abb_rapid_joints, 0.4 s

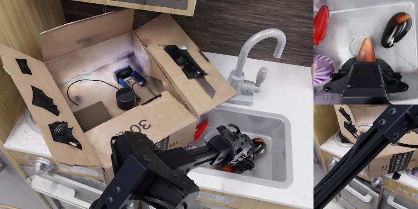R joints -33 50 -10 13 38 -39, 383 -228 -38, 25 -1 -97, -6 -100 -1, 39. Camera 27 -161 624, 58 15 -80, 26 -97 0
MoveAbsJ [-33.2,50.2,-9.7,13.0,37.5,-39.3], vmax, fine, tool0;
g_MoveTo 38.9;

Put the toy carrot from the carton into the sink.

MoveAbsJ [-32.4,50.7,-10.2,14.1,36.1,-40.2], vmax, fine, tool0;
g_MoveTo 0.0;
